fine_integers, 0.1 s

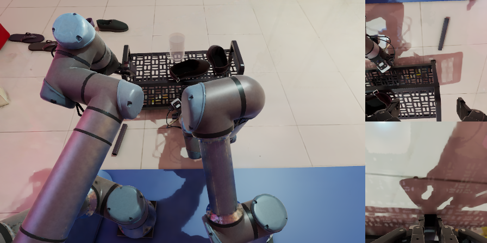R 533 69 21, 70 12 -70, -17 98 -1, 22. L 376 291 435, 48 0 -88, -2 100 -1, 88. Camera -177 37 985, 56 3 -83, 5 -100 0
53261,6918,2132,-2070,23401,793,2163,37622,29084,43518,-240,26407,-59,8751

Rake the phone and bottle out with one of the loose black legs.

53652,4609,2238,-1331,23447,482,0,37622,29086,43522,-241,26406,-58,8754
